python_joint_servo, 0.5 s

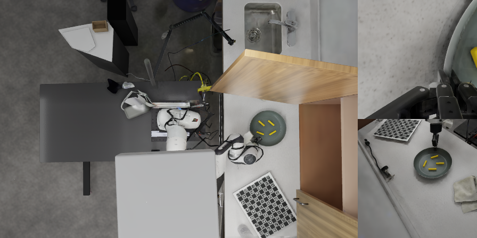R joints 82 -47 -112 -137 -46 157 53, 520 -145 26, 33 29 -90, 69 58 44, 6. Camera -26 -46 2010, 1 2 -100, 100 -1 1
arm.servo_j([1.436, -0.817, -1.963, -2.387, -0.808, 2.737, 0.920])
arm.gripper.move(0.006)

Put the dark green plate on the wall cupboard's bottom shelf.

arm.servo_j([1.426, -0.810, -1.938, -2.380, -0.792, 2.722, 0.921])
arm.gripper.move(0.000)
